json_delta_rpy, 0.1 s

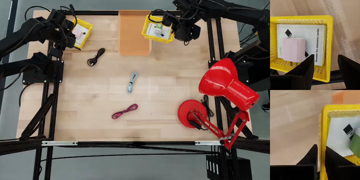R 164 -179 155, 9 32 -94, 25 91 33, 6. L 149 358 87, 28 -15 -95, -86 40 -32, 32. Camera -312 15 953, 22 -1 -97, 0 -100 1

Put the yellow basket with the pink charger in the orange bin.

{"right": {"position": {"x": 0.4, "y": 24.2, "z": -2.9}, "rotation": {"roll": -0.2, "pitch": 0.0, "yaw": 3.0}, "grip": 0.00}, "left": {"position": {"x": 1.1, "y": -1.2, "z": 1.3}, "rotation": {"roll": -0.3, "pitch": 0.0, "yaw": -0.6}, "grip": 0.38}}
